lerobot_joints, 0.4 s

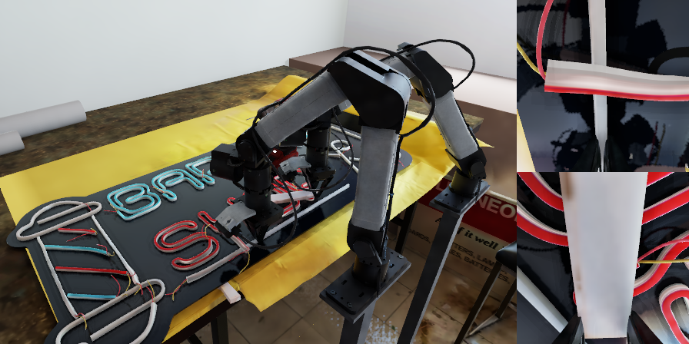R joints 50 127 99 -63 -1 -13, 264 93 39, -2 -1 -100, 89 -45 -2, 30. L joints 22 93 51 -49 -1 -67, 231 326 33, -3 0 -100, 100 0 -3, 6. Camera -219 720 571, 64 -56 -52, -66 -75 0
{"right_j1.pos": 50.1, "right_j2.pos": 126.5, "right_j3.pos": 98.6, "right_j4.pos": -63.2, "right_j5.pos": -1.0, "right_j6.pos": -12.8, "right_grip.pos": 30, "left_j1.pos": 22.1, "left_j2.pos": 93.2, "left_j3.pos": 51.0, "left_j4.pos": -49.2, "left_j5.pos": -0.5, "left_j6.pos": -67.4, "left_grip.pos": 6}

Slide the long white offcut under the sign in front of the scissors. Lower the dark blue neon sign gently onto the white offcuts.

{"right_j1.pos": 50.7, "right_j2.pos": 123.1, "right_j3.pos": 99.7, "right_j4.pos": -67.7, "right_j5.pos": -1.0, "right_j6.pos": -8.2, "right_grip.pos": 0, "left_j1.pos": 22.0, "left_j2.pos": 92.8, "left_j3.pos": 52.3, "left_j4.pos": -51.0, "left_j5.pos": -0.5, "left_j6.pos": -67.5, "left_grip.pos": 0}
